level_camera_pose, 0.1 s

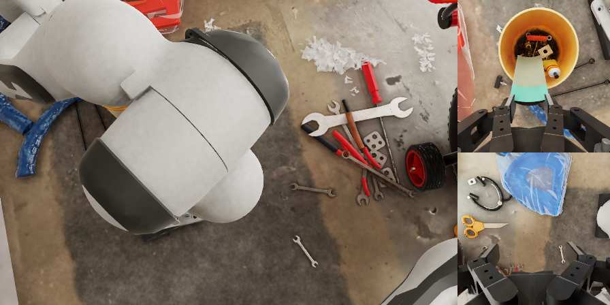R 367 751 -64, -1 100 -2, -92 -1 -40, 85. L -322 876 423, 4 100 1, 4 1 -100, 37. Camera 1072, 0 97 25, 100 0 0
R592688234499600498408499460085 L419719356504600501504501400037

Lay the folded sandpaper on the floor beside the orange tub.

L415704354504600499500499400000
